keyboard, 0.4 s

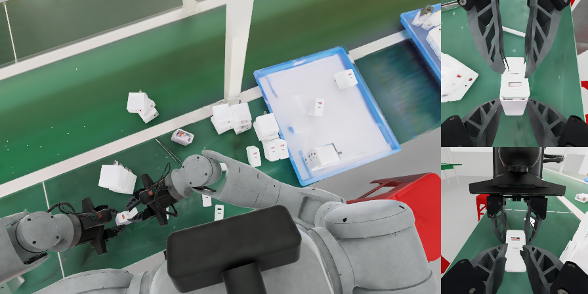R -250 750 45, -83 40 -40, -43 0 90, 23. L -292 777 27, 36 92 17, 42 0 -91, 28. Camera 823, 0 95 31, 100 0 0

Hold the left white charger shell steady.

R> a2 f4 x5 L> x14
